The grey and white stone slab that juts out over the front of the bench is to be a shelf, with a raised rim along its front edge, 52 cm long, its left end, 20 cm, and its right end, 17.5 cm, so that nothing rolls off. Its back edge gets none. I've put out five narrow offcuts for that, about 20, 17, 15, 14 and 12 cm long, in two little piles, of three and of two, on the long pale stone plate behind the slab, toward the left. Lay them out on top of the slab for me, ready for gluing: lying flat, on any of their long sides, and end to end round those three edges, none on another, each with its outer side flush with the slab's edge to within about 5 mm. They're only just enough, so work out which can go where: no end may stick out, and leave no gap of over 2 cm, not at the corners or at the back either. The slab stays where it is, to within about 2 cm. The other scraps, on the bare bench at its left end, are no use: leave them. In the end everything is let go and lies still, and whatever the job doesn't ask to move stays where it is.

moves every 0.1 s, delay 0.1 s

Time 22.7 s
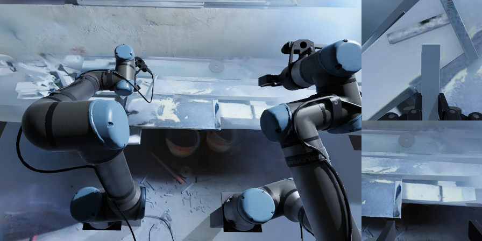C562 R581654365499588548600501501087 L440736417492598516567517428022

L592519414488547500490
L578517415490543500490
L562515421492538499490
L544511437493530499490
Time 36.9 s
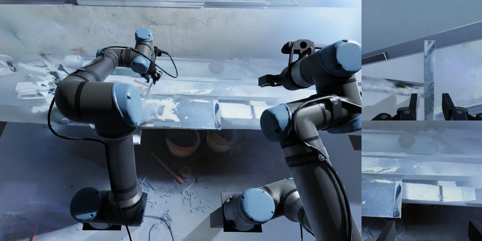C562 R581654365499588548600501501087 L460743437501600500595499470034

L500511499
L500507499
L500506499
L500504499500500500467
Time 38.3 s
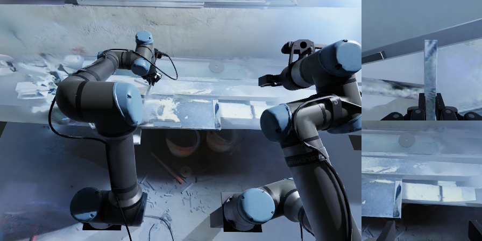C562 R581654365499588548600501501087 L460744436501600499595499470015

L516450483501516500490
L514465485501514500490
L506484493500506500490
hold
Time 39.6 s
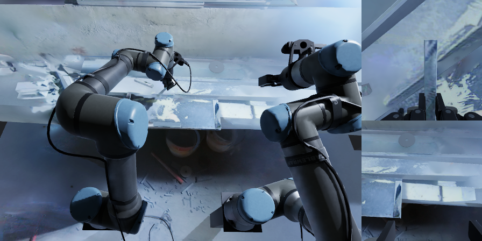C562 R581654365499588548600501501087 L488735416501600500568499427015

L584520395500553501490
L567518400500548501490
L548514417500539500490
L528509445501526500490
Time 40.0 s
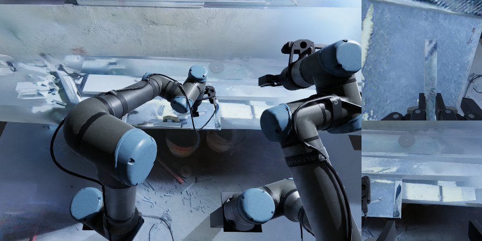C562 R581654365499588548600501501087 L517742381500600499511499401015

L512503475501512500490
L502500493
hold
hold
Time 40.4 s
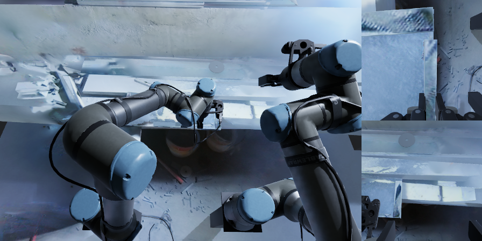C562 R581654365499588548600501501087 L523744371500600500494500400015

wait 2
L500503500
L500507501
L500513501
L500516500
L499513500
L499510500
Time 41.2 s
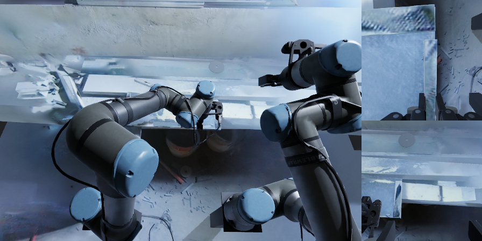C562 R581654365499588548600501501087 L523747371500600500494500400015

L499508500
L500508499
L500506499
L500504499
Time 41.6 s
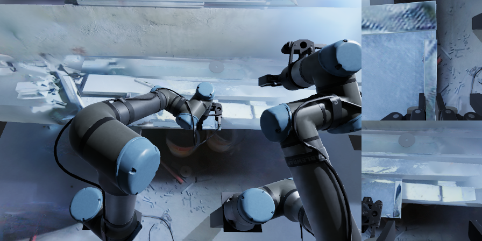C562 R581654365499588548600501501087 L523750371500600500494500400015

L500503500
L500502500499500500516
L500502500499500500516
L500501500499500500516
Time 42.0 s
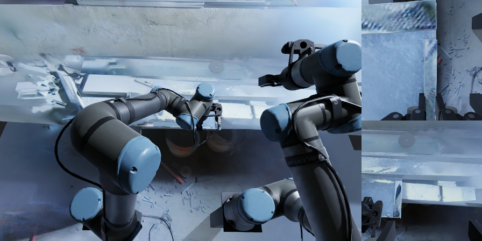C562 R581654365499588548600501501087 L523750371500600500494500400019

L500500500500500500506
L500496500
L500491500
L500480500
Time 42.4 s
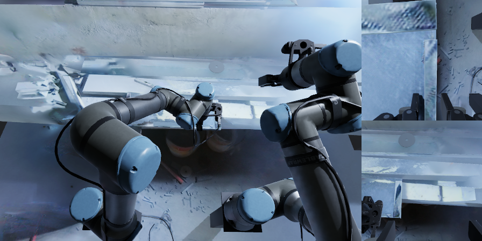C562 R581654365499588548600501501087 L523750371500600500494500400030

L500470500
L492458509500508500510
L483452517500516500510
L485466516500513500510
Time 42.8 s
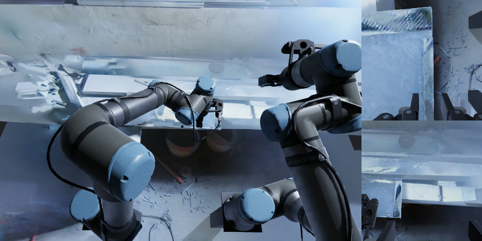C562 R581654365499588548600501501087 L521739373500600499489499401035

L494485507500505500500
hold
hold
hold
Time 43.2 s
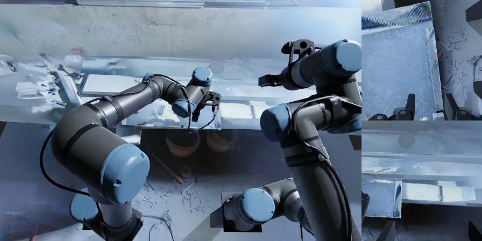C562 R581654365499588548600501501087 L518733376500600499481499402040

hold
L497501505500501500500
L489502521500502500500
L476504544500504499500
L462505566500505499500
L448507580500507499500
L434509589500508500500
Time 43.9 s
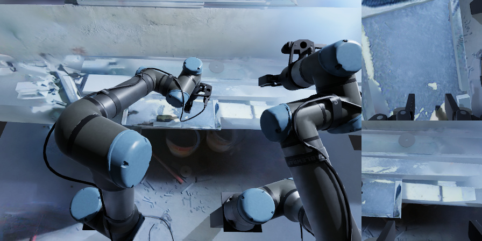C562 R581654365499588548600501501087 L508734392501600499476500403040

L421511591500509500500
L412513588500509500500
L407513580500509500500
L408513568500508500500
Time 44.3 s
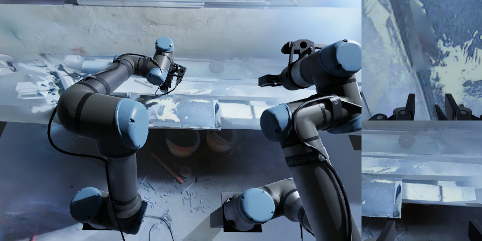C562 R581654365499588548600501501087 L479738423500600500465500406040

L416511554501507500500
L433509539501505500500
L457506524500503500500
L481503510
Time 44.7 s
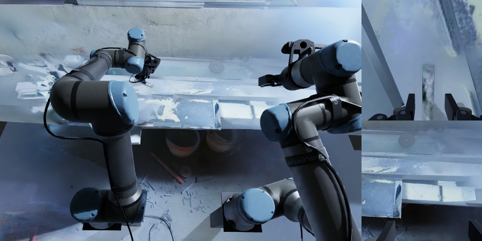C562 R581654365499588548600501501087 L450742441500600500458500409040

L495501502
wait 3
L499506500
L499512500
L500514500
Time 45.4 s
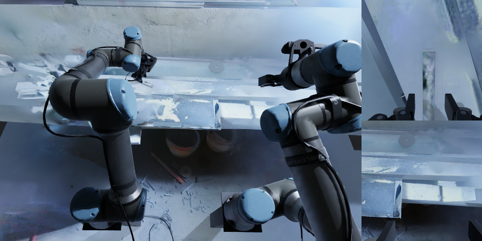C562 R581654365499588548600501501087 L447743443500600500457500410040

L500515500
L500515500
L500512499
L500508499
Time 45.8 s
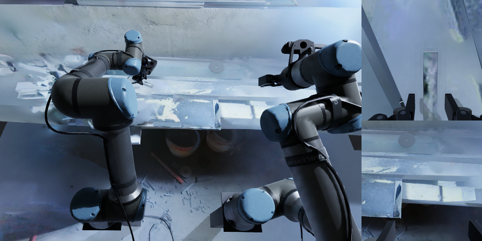C562 R581654365499588548600501501087 L447748443500600500457500410040

L500507499
L500508500
L500506499
L500504499500500500460
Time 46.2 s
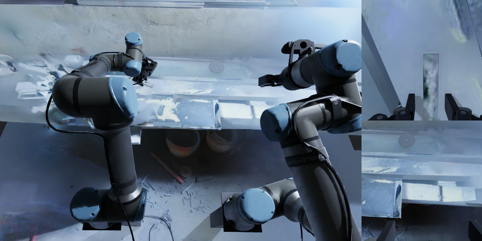C562 R581654365499588548600501501087 L447751443500600500457500410040

L500503499500500500460
L500502500500500500462
L500501500500500500478
L500501499500500500482
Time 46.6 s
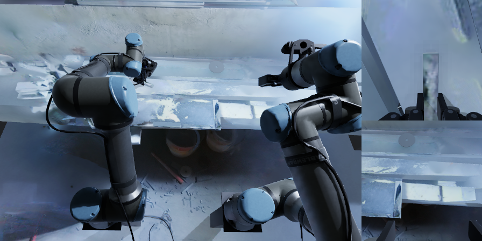C562 R581654365499588548600501501087 L447751443500600500457500410019

L500501499500500500482
L500496499500500500482
L500492499
L500480499
L500469501
L500457489501492500490
